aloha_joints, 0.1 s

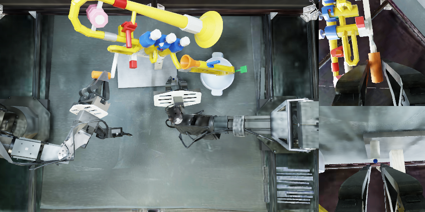R joints -1 22 21 -56 59 -57, 161 -71 61, 71 4 -70, -5 100 1, 14. L joints -15 -9 37 76 76 10, 127 133 259, 89 -34 -32, -4 63 -77, 18. Camera 1 -5 857, 8 -2 -100, 0 -100 2
[-0.257, -0.156, 0.638, 1.322, 1.330, 0.179, 0.28, -0.019, 0.376, 0.362, -0.975, 1.035, -1.001, 0.22]

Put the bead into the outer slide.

[-0.257, -0.156, 0.638, 1.322, 1.330, 0.179, 0.00, -0.017, 0.397, 0.363, -0.983, 1.023, -0.981, 0.21]
